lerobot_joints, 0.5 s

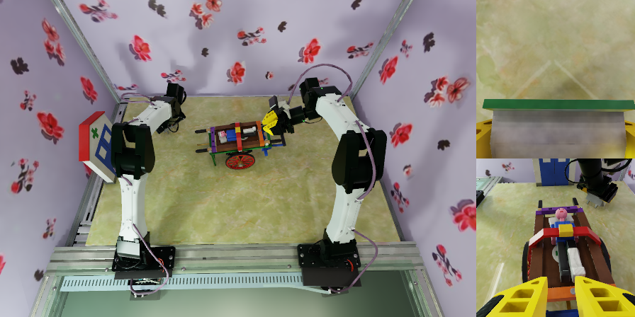R joints 8 118 102 -64 -64 -79, 405 -109 201, -2 90 -43, 100 3 0, 22. L joints -10 137 112 -42 -27 -46, 551 299 48, 40 40 -82, 68 -73 -2, 79. Camera -106 -5 847, 50 -1 -86, -1 -100 0
{"right_j1.pos": 7.9, "right_j2.pos": 118.4, "right_j3.pos": 102.3, "right_j4.pos": -63.7, "right_j5.pos": -64.5, "right_j6.pos": -78.8, "right_grip.pos": 24, "left_j1.pos": -9.9, "left_j2.pos": 137.0, "left_j3.pos": 112.0, "left_j4.pos": -42.2, "left_j5.pos": -27.4, "left_j6.pos": -45.7, "left_grip.pos": 84}

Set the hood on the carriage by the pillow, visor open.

{"right_j1.pos": 7.9, "right_j2.pos": 118.4, "right_j3.pos": 102.3, "right_j4.pos": -63.7, "right_j5.pos": -64.5, "right_j6.pos": -78.8, "right_grip.pos": 23, "left_j1.pos": -8.2, "left_j2.pos": 112.4, "left_j3.pos": 78.2, "left_j4.pos": -23.0, "left_j5.pos": -15.9, "left_j6.pos": -22.0, "left_grip.pos": 40}
